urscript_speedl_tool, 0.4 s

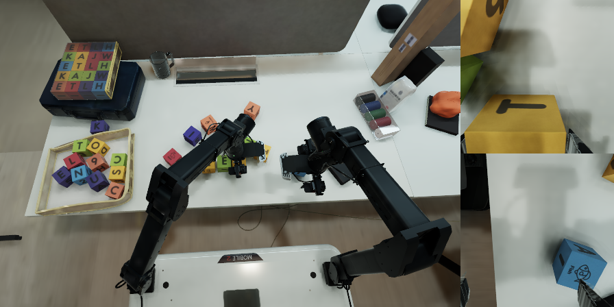R 228 748 262, -18 98 -1, -5 0 100, 74. L 32 853 348, 17 99 1, 5 0 -100, 64. Camera 886, 0 91 41, 100 0 0

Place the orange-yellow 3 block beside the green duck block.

speedl(in_tool([0.000, 0.000, 0.000, 0.00, 0.00, 0.00]), a=5) # right
rq_move(38) # right
speedl(in_tool([0.003, 0.001, -0.073, 0.00, 0.00, 0.00]), a=5) # left
rq_move(62) # left
